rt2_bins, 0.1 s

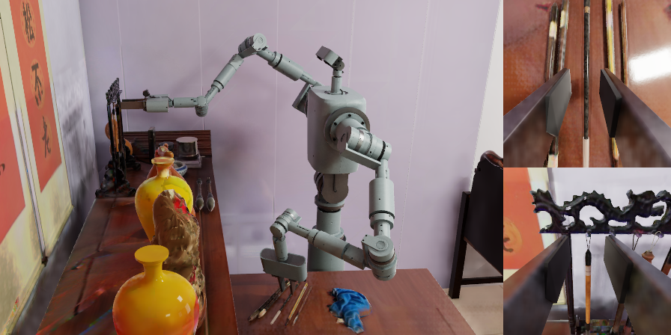R 821 -140 622, 100 1 0, 1 -100 0, 36. L 234 356 51, -19 -32 -93, -86 51 0, 30. Camera 521 1836 1059, -10 -93 -34, -99 11 0

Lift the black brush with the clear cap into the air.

0 128 128 128 128 128 128 150 128 128 123 136 123 126 198
